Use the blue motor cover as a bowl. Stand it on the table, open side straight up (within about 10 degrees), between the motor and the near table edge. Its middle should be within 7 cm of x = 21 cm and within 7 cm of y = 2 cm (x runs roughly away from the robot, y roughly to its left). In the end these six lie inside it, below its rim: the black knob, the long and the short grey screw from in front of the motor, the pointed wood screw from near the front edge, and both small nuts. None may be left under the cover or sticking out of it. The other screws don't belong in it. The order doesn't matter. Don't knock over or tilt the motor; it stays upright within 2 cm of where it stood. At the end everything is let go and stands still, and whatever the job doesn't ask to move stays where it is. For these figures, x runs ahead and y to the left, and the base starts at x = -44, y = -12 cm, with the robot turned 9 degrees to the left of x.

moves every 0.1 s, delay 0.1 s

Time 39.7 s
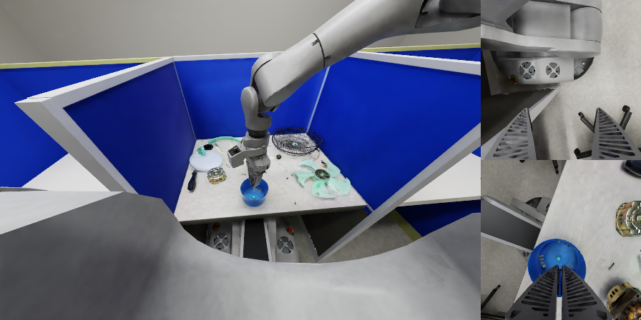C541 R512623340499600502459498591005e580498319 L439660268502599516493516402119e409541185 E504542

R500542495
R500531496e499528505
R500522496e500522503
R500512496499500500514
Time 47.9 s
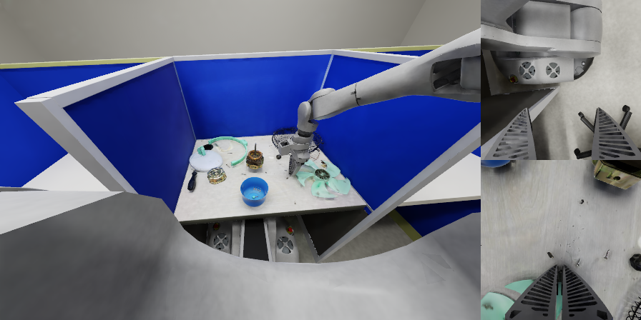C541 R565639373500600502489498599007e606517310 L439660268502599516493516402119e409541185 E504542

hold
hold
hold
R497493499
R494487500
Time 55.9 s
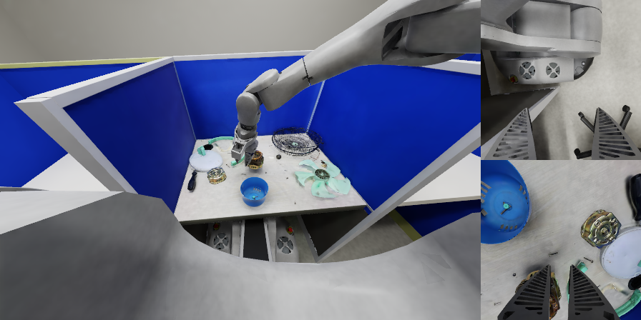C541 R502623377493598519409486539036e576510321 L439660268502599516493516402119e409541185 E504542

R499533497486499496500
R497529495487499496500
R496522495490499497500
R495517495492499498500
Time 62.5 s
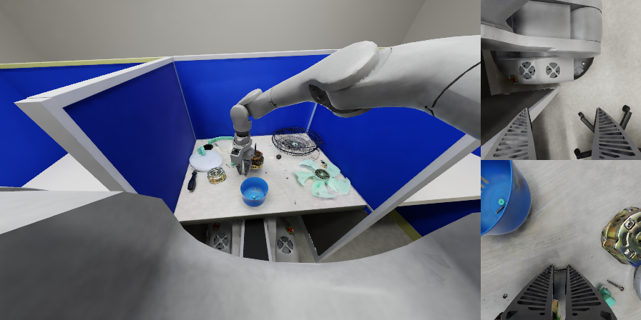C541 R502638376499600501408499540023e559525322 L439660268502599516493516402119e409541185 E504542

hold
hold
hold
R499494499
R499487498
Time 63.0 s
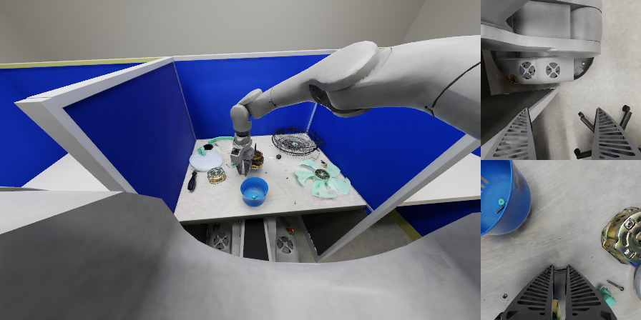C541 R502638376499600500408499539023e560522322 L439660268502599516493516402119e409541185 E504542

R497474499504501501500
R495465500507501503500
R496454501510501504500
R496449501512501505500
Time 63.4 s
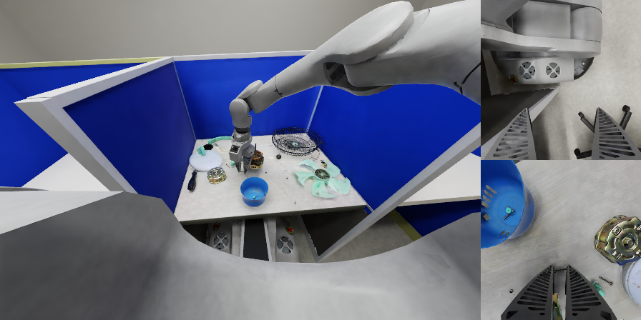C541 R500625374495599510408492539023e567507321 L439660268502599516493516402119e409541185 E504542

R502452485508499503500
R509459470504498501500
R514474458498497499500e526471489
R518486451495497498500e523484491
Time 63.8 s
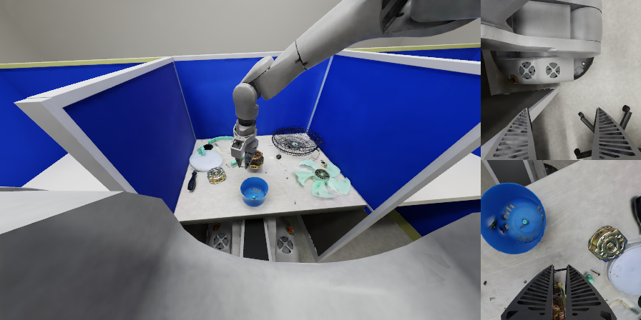C541 R504613359494599511407491536023e576491318 L439660268502599516493516402119e409541185 E504542

R520494453494497497500
R517494457494497497500
R513495465495498497500
R511496472496498498500
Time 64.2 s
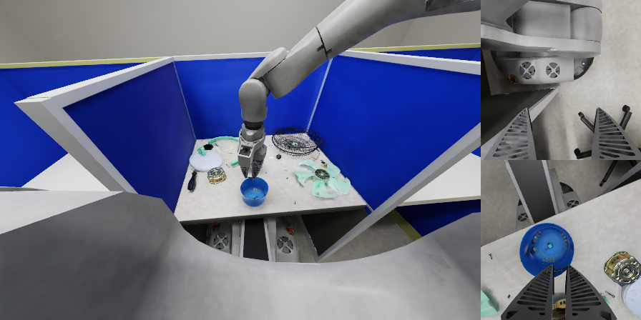C541 R510612344498600504406497533023e582487315 L439660268502599516493516402119e409541185 E504542

R508497481497499499500e508499498
R507498487e507501499
R502498494
hold
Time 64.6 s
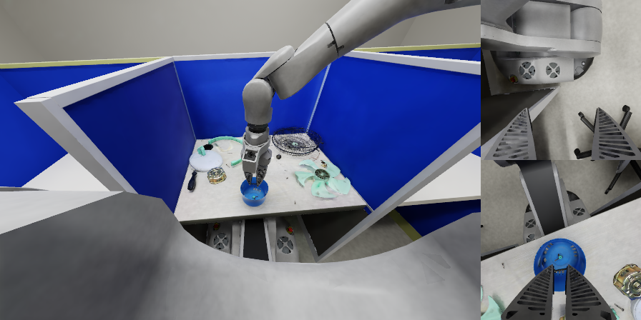C541 R513612337499600500405499532023e584486314 L439660268502599516493516402119e409541185 E504542

R498498503
R498498503
R499499502
R499499502
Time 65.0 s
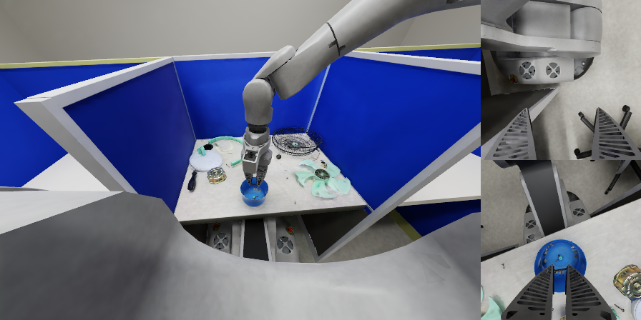C541 R512611338499600501405499532023e584487314 L439660268502599516493516402119e409541185 E504542

R499499502
R499498502
R499498502
R500499502
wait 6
R500508500
R500516500
R500533499
R502546498
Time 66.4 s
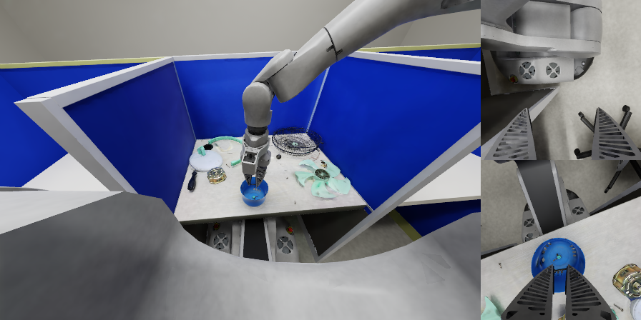C541 R512617339498600502405498532023e583490316 L439660268502599516493516402119e409541185 E504542

R502547496
R501542496e494532510
R501530496e496525507
R501522495
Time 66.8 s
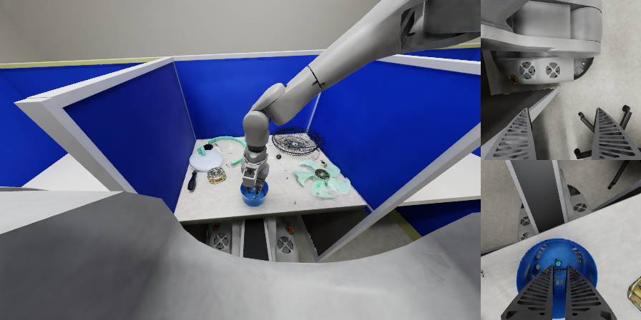C541 R512632339498600501405498532023e581499319 L439660268502599516493516402119e409541185 E504542

R501512497499500499514
R501507497499500499510
R502504497
R502503497
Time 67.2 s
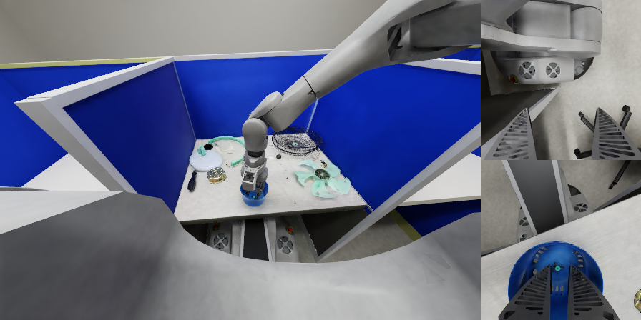C541 R512634339499600501405499532033e580501320 L439660268502599516493516402119e409541185 E504542

R502502497
R502502497
R502503497
R502503497
R502502497
R502502497
R502503497
R502503497
R502502497
R502502497
R502502497
R502502497
R502502497
R502502498
R501502498
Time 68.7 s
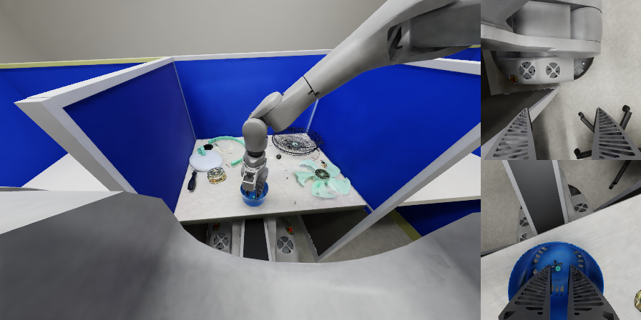C541 R512634339499600501405499532033e580501320 L439660268502599516493516402119e409541185 E504542

R500502498
R500501498
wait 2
R500493499
R500485499
R499466500
R497452500
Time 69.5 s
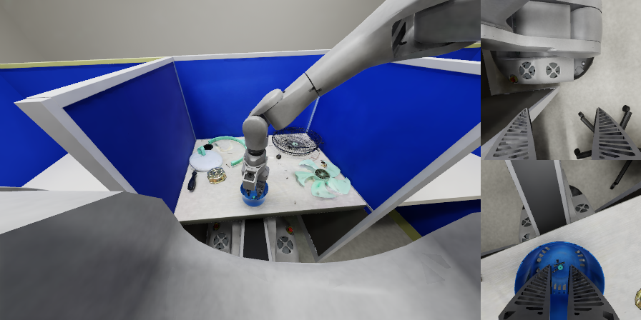C541 R513629338500600500405500532033e582497318 L439660268502599516493516402119e409541185 E504542

R506446495502499501500
R516446489503499502500
R536461483506498503500e551472468
R551476479508497504500e566482457
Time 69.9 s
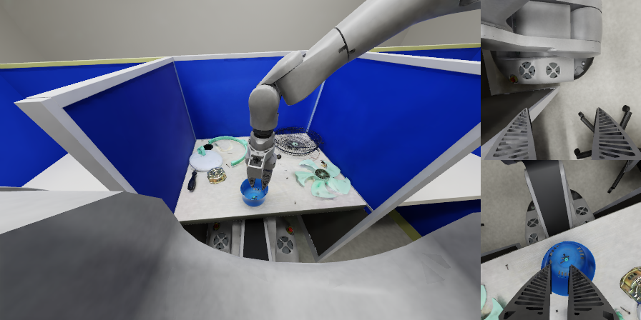C541 R521611333499600504404497529033e594486308 L439660268502599516493516402119e409541185 E504542

R561487485510498504495
R561488495511498505495
R558491504510497506495
R553494508509496506495e560529423
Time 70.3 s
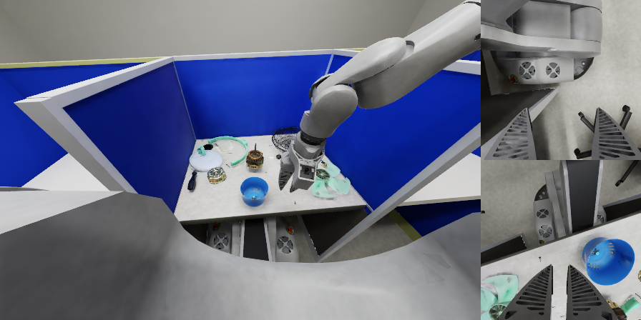C541 R549609329495599516404491525026e617484289 L439660268502599516493516402119e409541185 E504542

R533511508503498503495e533532463
R514528505496500500500
R507542500491500497500
R503546497490499496500e484519541
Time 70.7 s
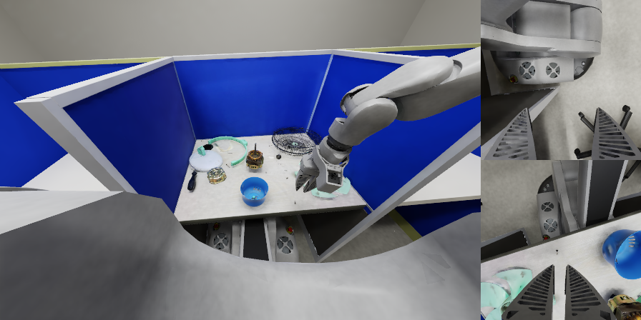C541 R559620333495599514403492524021e625494283 L439660268502599516493516402119e409541185 E504542

R500544494489499496500e484522538
R500541492489500496500
R500530493492500497500
R500520494495499499500
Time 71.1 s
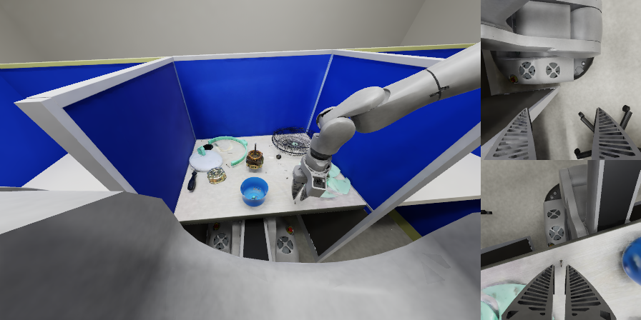C541 R559632331499600503403499524021e621499293 L439660268502599516493516402119e409541185 E504542

R498509497497499500500
R497503499
R497500499
R497500499
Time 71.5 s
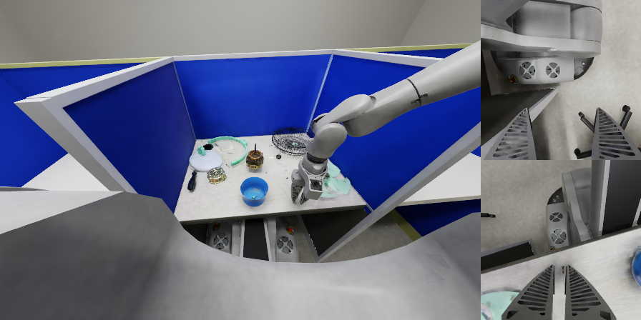C541 R559635331500600501403500524021e619500296 L439660268502599516493516402119e409541185 E504542

R497499500
R498499500
R498499500
R498499500
R498499500
R498499500
R498499500
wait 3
R498502501
R497504501
R497507500
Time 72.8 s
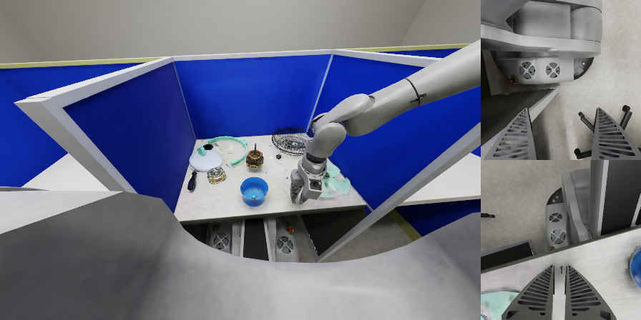C541 R558635330499600500403499523021e618501297 L439660268502599516493516402119e409541185 E504542

R498509501
R499508502
R500507502
R501505502
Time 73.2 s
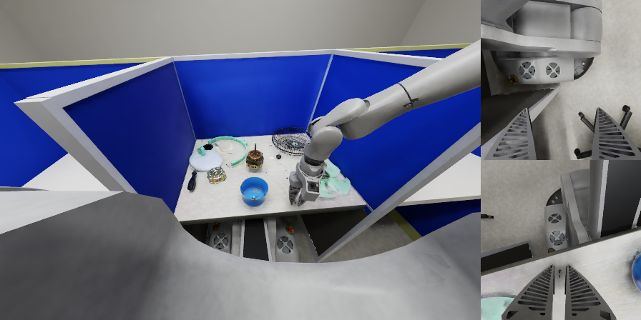C541 R557638330499600499403499524021e618502298 L439660268502599516493516402119e409541185 E504542

R501503503
R501502503
R501502503
R501501503
R501501503
R501501503
R501501503
R501501503
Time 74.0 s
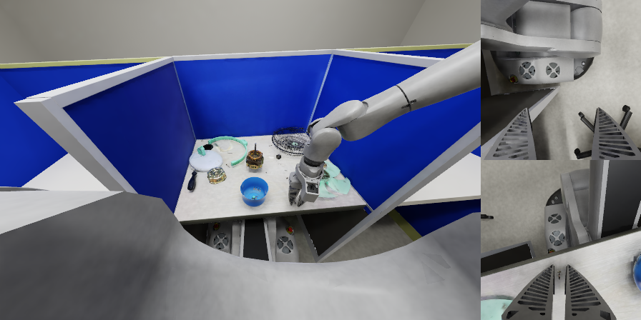C541 R558638330499600500403499524021e617503298 L439660268502599516493516402119e409541185 E504542

hold
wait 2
R501500501500500500495
R501500501500500500495
R501501500500500500495
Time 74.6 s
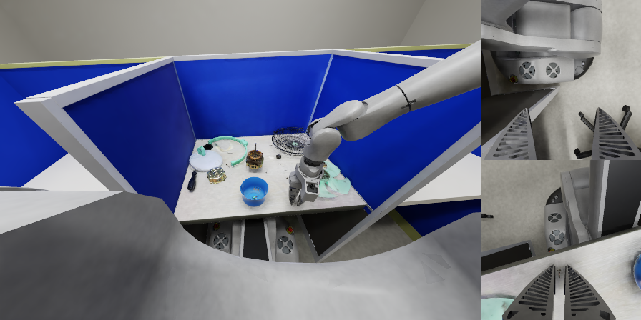C541 R558638331499600500403499524015e617503298 L439660268502599516493516402119e409541185 E504542

R500501500500500500495
R500500499500500500495
R501500500500500500495
R501500500500500500495
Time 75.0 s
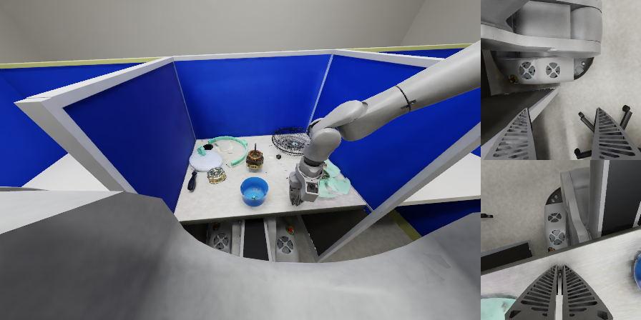C541 R558639331499600500403499524005e617503298 L439660268502599516493516402119e409541185 E504542

R501500500500500500495
hold
hold
R501500500500500500508
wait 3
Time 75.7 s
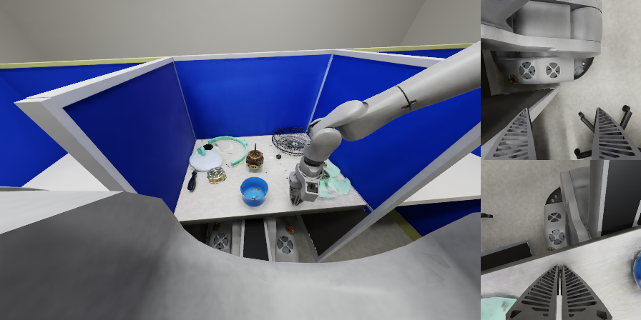C541 R558638331499600500403499524005e618502298 L439660268502599516493516402119e409541185 E504542

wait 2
R500493500
R500486500
R500470499505500502500
R500457499509500504500
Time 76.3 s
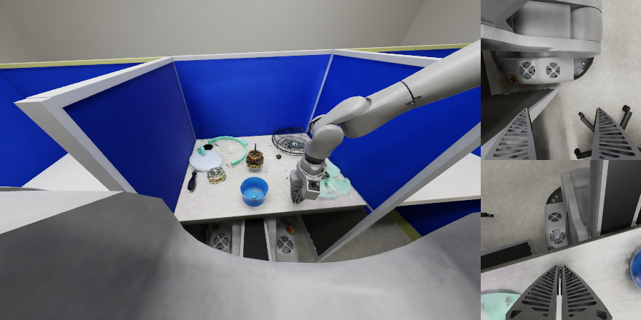C541 R558631330497600504403497523005e621499292 L439660268502599516493516402119e409541185 E504542

R493445505512498505500
R486439509514496505500
R465458512507488502500e495489503
R446479515500481498500e465490547
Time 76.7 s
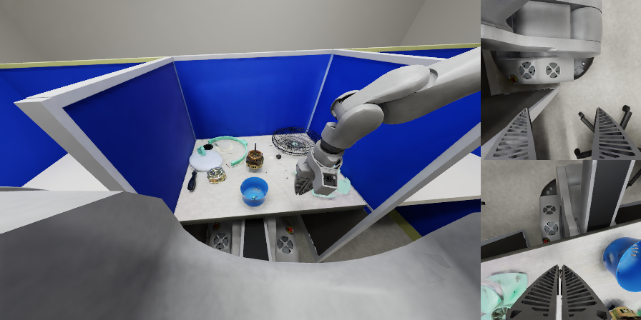C541 R551612334492598517401489513005e622493287 L439660268502599516493516402119e409541185 E504542

R441500506493478495500
R441506502491477493500
R444506503492479494500
R449505503493480495500e442515542
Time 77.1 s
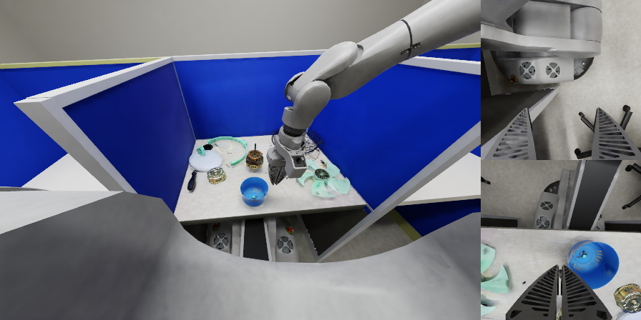C541 R524608341495600507402496483005e600488308 L436658269501599516493516402119e406538186 E504542

R460504502495484496500e454518530
R467504499495488497500
R475503498496492498500
R481502499497494498500
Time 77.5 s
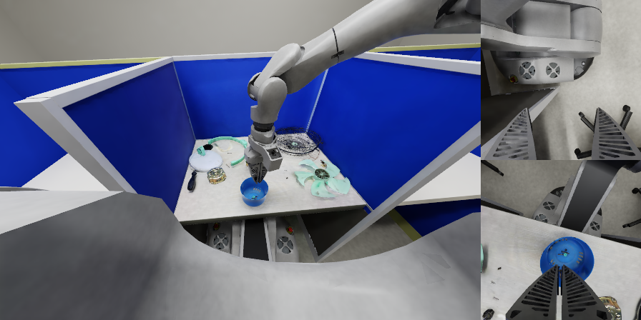C541 R510608343499600501406499465005e583492319 L436658269501599516493516402119e406538186 E504542

R489501498498497499500
R494500497
R497500497
R497500497
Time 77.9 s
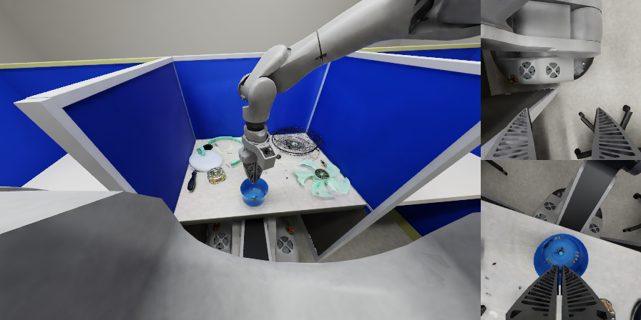C541 R509609343499600500407499463005e580493320 L436658269501599516493516402119e406538186 E504542

R497500497
R497499497
R497499497
R498500498
R498500498
R498500498
R498500498
R498500498
R498500498
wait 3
R500508500
R500516501
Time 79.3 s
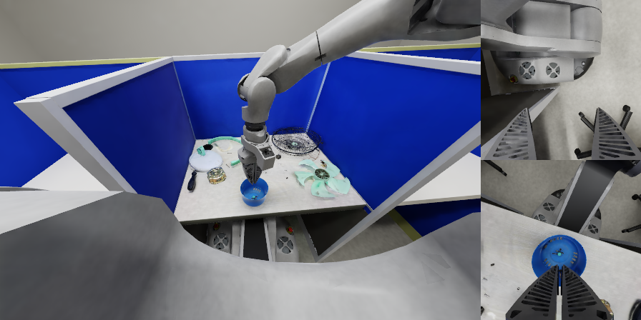C541 R508610342499600499407499463005e579496321 L436658269501599516493516402119e406538186 E504542

R500532502
R502544502
R502544501
R502540501e499531505
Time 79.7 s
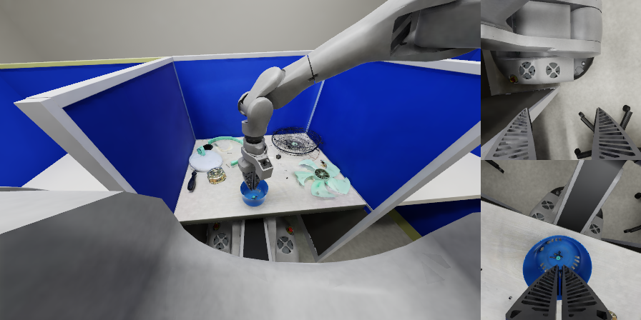C541 R508625342499600499407499463005e578503322 L436658269501599516493516402119e406538186 E504542

R502530501e501525503
R501521501
R500509503501500500514
R500504503501500500514
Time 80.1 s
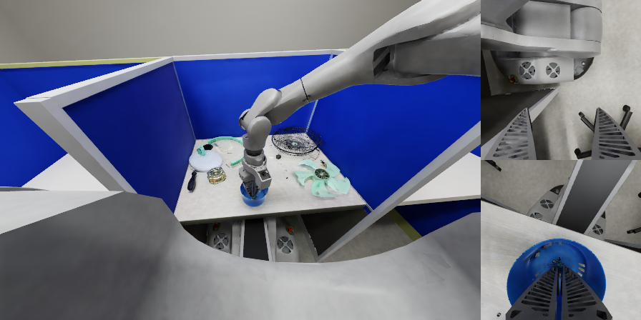C541 R508632342499600499407499463014e578509323 L436658269501599516493516402119e406538186 E504542

R501502503501500500509
R501501503
R501501503
R501501503
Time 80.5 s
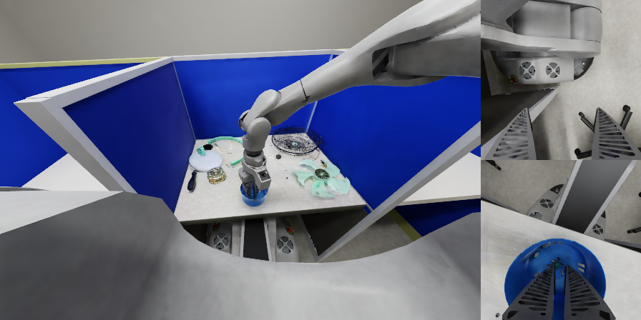C541 R508632342499600499407499463018e578509323 L436658269501599516493516402119e406538186 E504542

R501501503
R501501503
R501501503
R501501503
R502501502
R502501502
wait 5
R501494500
R500487500
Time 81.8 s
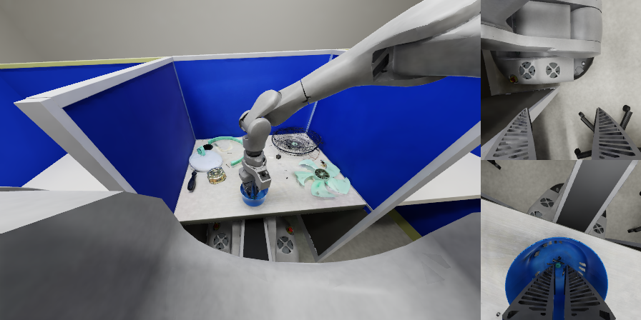C541 R508631343499600500407499463018e578508323 L436658269501599516493516402119e406538186 E504542

R499472499
R498459499
R501450504501497500500
R504446508502495500500
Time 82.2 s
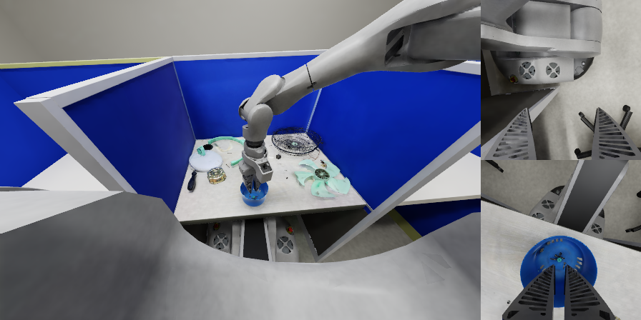C541 R509618343500600500407500462018e580502322 L436658269501599516493516402119e406538186 E504542

R513464522507486500500e515488494
R521485534511479500500e521504495
R525499533510478500500
R523501530509478501500
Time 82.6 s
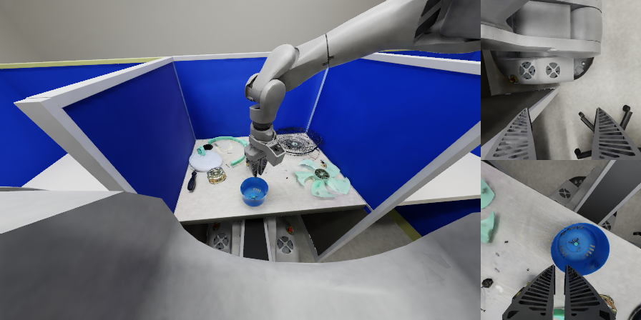C541 R517609359497599516422508438018e588500319 L436658269501599516493516402119e406538186 E504542

R521501527508480501500
R520502524507482500500
R518502522507483500500
R518503520506484500500
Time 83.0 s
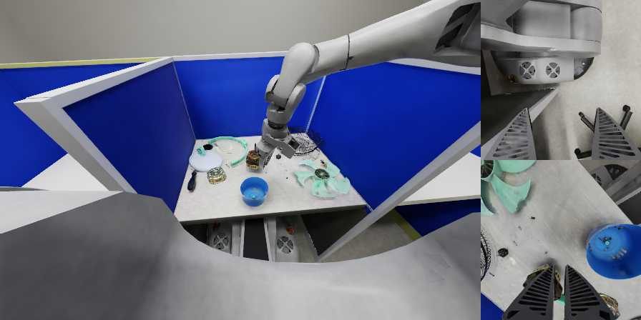C541 R524609370492596526439516423018e595504316 L436658269501599516493516402119e406538186 E504542

R517506519504486499500
R516508518503487499500
R511517515498489498500
R508525512492491496500
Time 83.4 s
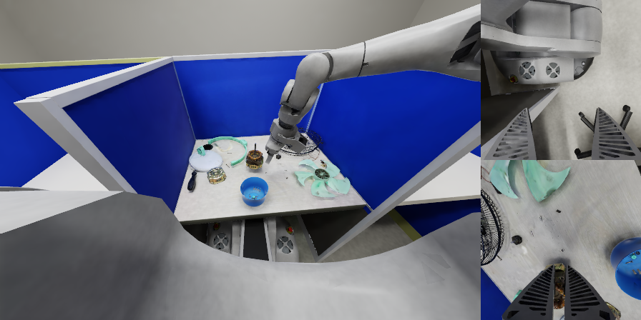C541 R530614379489596527457519412018e596509316 L436658269501599516493516402119e406538186 E504542

R504534508487495494500e465501519
R499536504485498493500e451503522
R492529507487499494500
R491527504488499495500
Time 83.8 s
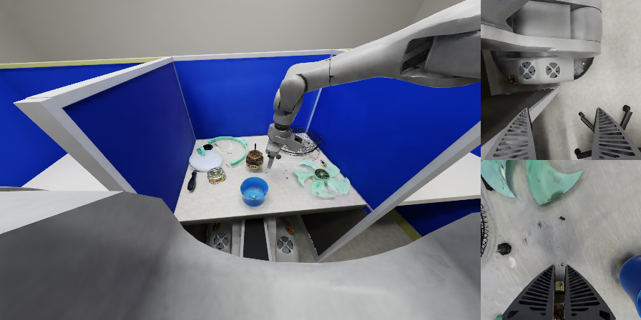C541 R532625381496600509460506409018e585512321 L436658269501599516493516402119e406538186 E504542

R493521502491499497500
R493515502494499498500
R495508501
R495503500
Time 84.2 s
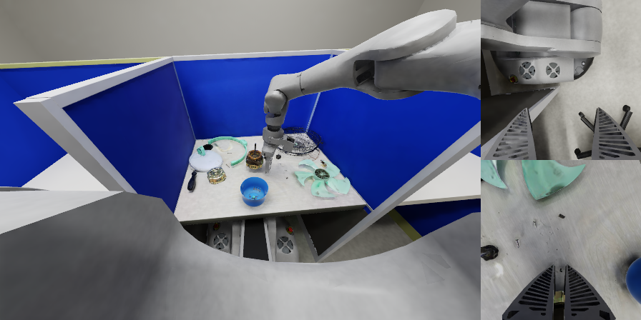C541 R531632382500600499460499408018e574516324 L436658269501599516493516402119e406538186 E504542

R497501499
R498501499
R498501499
R498501499
R498501499
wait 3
R498502500
R497504500
R497506501
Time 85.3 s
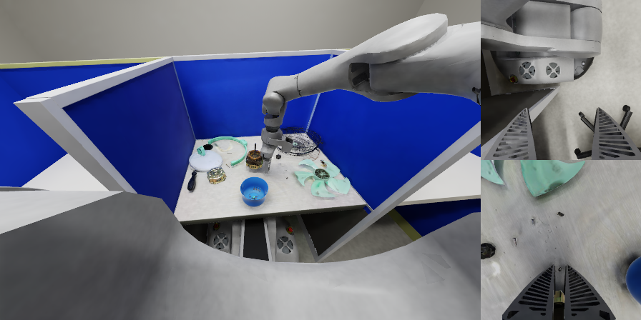C541 R530633381500600499461499408018e572517324 L436658269501599516493516402119e406538186 E504542

R497507501
R498507501
R499506501
R500504502
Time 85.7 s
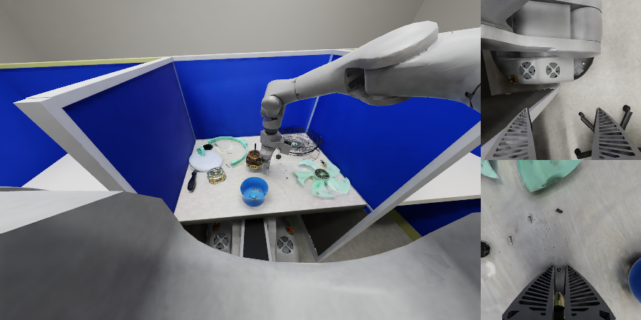C541 R529635381500600498461498408018e571518324 L436658269501599516493516402119e406538186 E504542

R500502502
R501501502
R501501502
R501500502
R501500502
R501501502
R501501501
R501500501
R501500501
R501501501501500500495
R501500501501500500495
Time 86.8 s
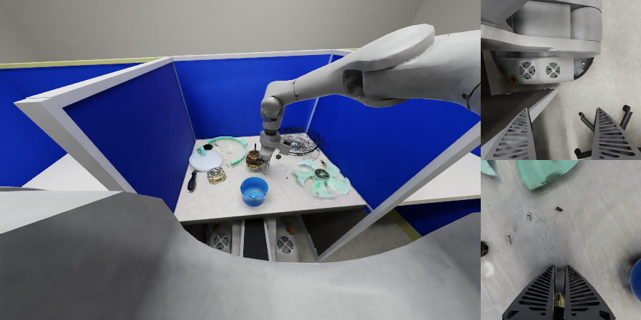C541 R529636382500600499461499408016e571519324 L436658269501599516493516402119e406538186 E504542

R501500501500501500495
R502498502500501500495
R502498501500501500495
R501498500500500500495
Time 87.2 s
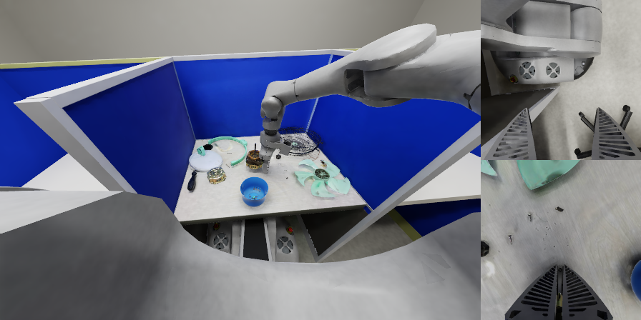C541 R529636382500600499461499408007e571519324 L436658269501599516493516402119e406538186 E504542

R501498500500500500495
R501498501500501500495
R502498502500501500495
R501498501500501500508
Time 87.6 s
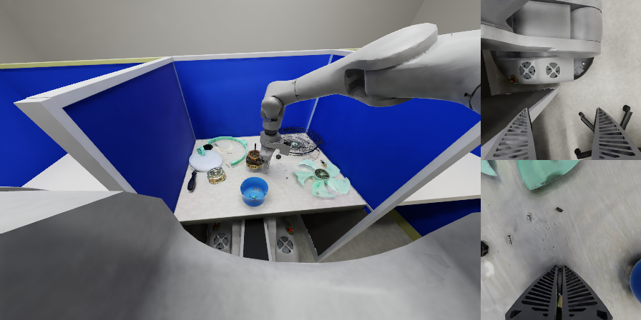C541 R529636382500600499461499408007e571519324 L436658269501599516493516402119e406538186 E504542

R501498501
R501498501
hold
hold
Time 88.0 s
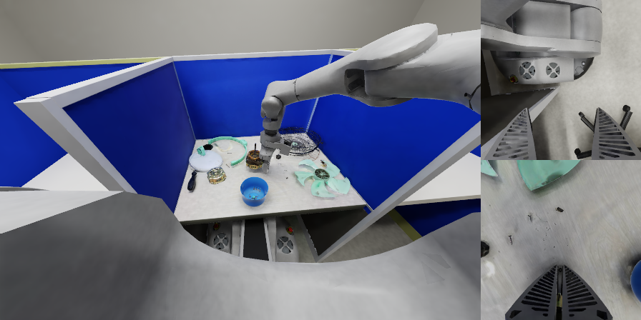C541 R530635382500600499460499408007e572518324 L436658269501599516493516402119e406538186 E504542

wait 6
R501493499
R503486498
R503471495505500502500
R503459493510500504500
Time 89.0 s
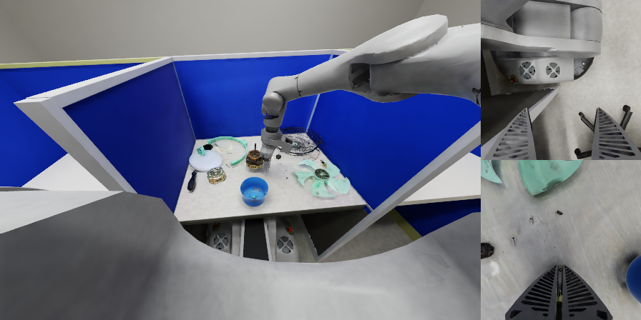C541 R529629380498600502460501408007e576514323 L436658269501599516493516402119e406538186 E504542

R508456484509502503500
R508460476507505502500e538468484
R506473470504507501500e525472487
R504480471502508500500
